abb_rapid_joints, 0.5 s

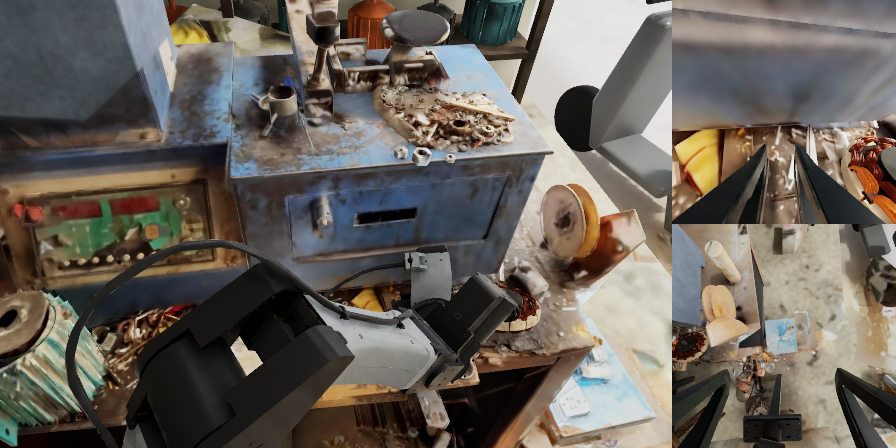R joints -13 76 98 -84 -6 -11, 270 -444 306, 48 -1 -88, -2 -100 0, 98. L joints -63 127 79 2 -41 -44, 337 -18 37, 82 -16 -55, -11 -99 13, 27. Camera -61 175 634, 69 -10 -72, -14 -99 1
T_ROB_R: MoveAbsJ [-13.1,75.6,98.0,-84.0,-5.8,-10.8], vmax, fine, tool0;
T_ROB_R: g_MoveTo 98.2;
T_ROB_L: MoveAbsJ [-63.1,127.2,78.7,1.8,-41.1,-44.1], vmax, fine, tool0;
T_ROB_L: g_MoveTo 26.7;

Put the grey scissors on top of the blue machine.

T_ROB_L: MoveAbsJ [-64.0,130.6,82.9,2.0,-40.2,-41.7], vmax, fine, tool0;
T_ROB_L: g_MoveTo 25.8;
